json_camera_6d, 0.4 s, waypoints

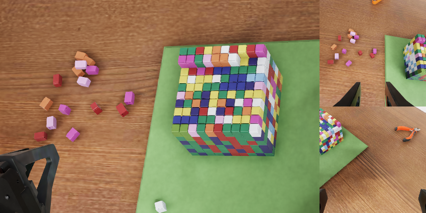R 211 5 557, -10 -38 92, 74 -64 -19, 95. L -106 45 723, 42 -48 77, 83 -15 -54, 26. Camera 698, -37 -41 -83
{"right": {"position": [0.211, 0.005, 0.557], "rotation": [-0.661, -0.666, -0.346, 0.745, -0.640, -0.188], "gripper": 0.095}, "left": {"position": [-0.106, 0.045, 0.723], "rotation": [-0.372, -0.866, -0.335, 0.829, -0.148, -0.540], "gripper": 0.026}}

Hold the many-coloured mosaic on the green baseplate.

{"right": {"position": [0.169, -0.014, 0.575], "rotation": [-0.770, -0.510, -0.383, 0.528, -0.847, 0.064], "gripper": 0.095}, "left": {"position": [-0.086, 0.043, 0.716], "rotation": [-0.438, -0.875, -0.206, 0.838, -0.315, -0.446], "gripper": 0.025}}
